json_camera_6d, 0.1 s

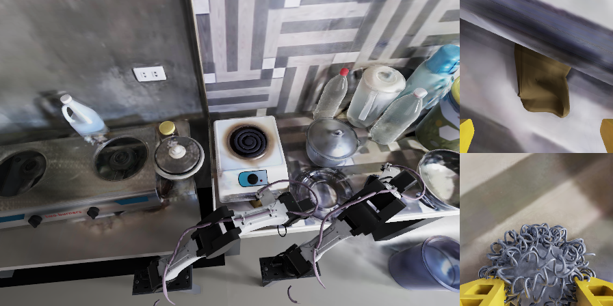R 624 132 1026, 34 -9 94, 87 42 -27, 38. L 138 230 955, -24 11 96, 86 -43 27, 93. Camera 978, -3 -53 -85
{"right": {"position": [0.624, 0.132, 1.026], "rotation": [0.365, -0.904, -0.220, 0.866, 0.417, -0.275], "gripper": 0.038}, "left": {"position": [0.138, 0.230, 0.955], "rotation": [-0.447, -0.894, -0.015, 0.861, -0.434, 0.266], "gripper": 0.093}}

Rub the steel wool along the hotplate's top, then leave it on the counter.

{"right": {"position": [0.624, 0.132, 1.026], "rotation": [0.366, -0.905, -0.219, 0.866, 0.417, -0.277], "gripper": 0.033}, "left": {"position": [0.138, 0.229, 0.955], "rotation": [-0.447, -0.895, -0.015, 0.861, -0.434, 0.266], "gripper": 0.094}}
